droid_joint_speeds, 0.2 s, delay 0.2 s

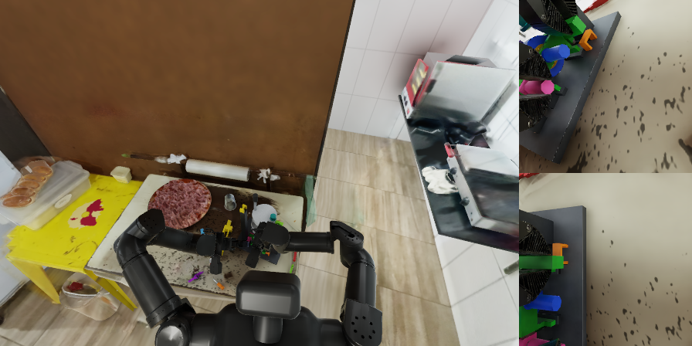R joints -81 -21 100 -103 27 20 82, 435 -1 67, 23 -9 -97, 39 92 0, 14. L joints 63 139 22 -114 -44 11 4, 457 101 66, 38 -60 -70, 33 80 -50, 15. Camera -121 26 1207, 68 1 -73, 4 -100 2

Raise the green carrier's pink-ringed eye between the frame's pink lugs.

[0.00, 0.00, 0.00, 0.00, 0.00, 0.00, 0.00, 1.00, 0.01, 0.02, 0.02, 0.04, 0.02, -0.02, 0.02, 1.00]
